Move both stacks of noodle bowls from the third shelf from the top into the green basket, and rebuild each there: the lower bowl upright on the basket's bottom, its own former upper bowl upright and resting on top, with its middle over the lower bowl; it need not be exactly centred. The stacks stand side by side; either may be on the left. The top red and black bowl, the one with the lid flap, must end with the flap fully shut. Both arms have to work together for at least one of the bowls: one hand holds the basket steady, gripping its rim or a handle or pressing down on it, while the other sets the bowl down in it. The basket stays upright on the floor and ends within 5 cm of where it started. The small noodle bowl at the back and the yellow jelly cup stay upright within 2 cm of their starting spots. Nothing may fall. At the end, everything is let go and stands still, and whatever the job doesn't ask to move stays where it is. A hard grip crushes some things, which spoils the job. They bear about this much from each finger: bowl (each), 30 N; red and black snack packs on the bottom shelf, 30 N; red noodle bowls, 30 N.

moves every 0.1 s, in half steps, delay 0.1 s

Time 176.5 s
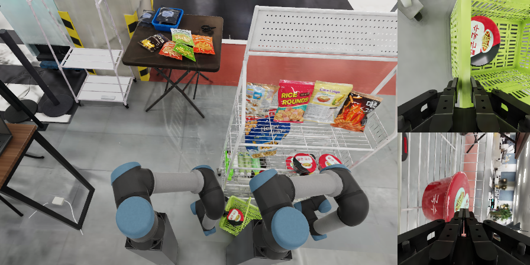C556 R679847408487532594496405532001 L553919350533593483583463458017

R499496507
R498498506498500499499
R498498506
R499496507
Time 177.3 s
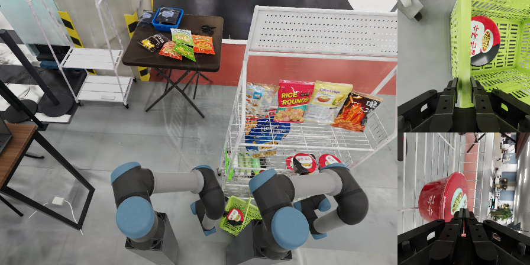C556 R679846409488533594496405532001 L553919350533593483583463458017

R499496507
R499496507
R499496507497500500499
R499496507
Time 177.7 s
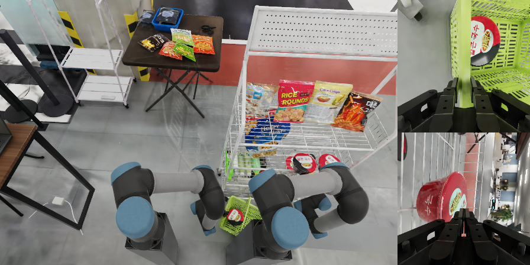C556 R679846410487533593496406533001 L553919350533593483583463458017

R501496506
R501498506
R499498507
R499496507
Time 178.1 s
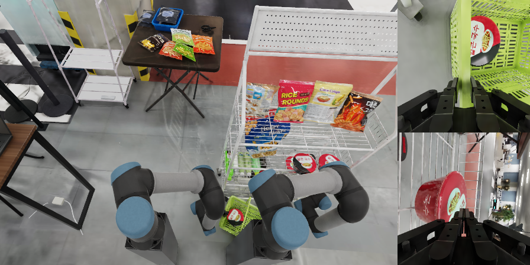C556 R679845411487534593496406534001 L553919350533593483583463458017

R498496506
R496498505498500499499
R498498506
R498498506
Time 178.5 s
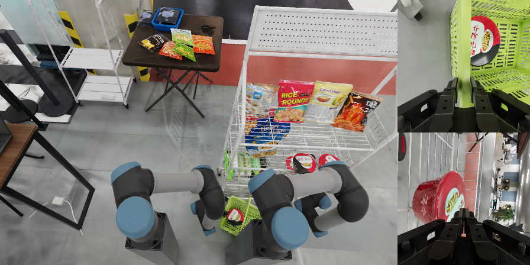C556 R679845411488535593495406534001 L553919350533593483583463458017

R499496507497500500499
R499496507
R499496507
R499500502
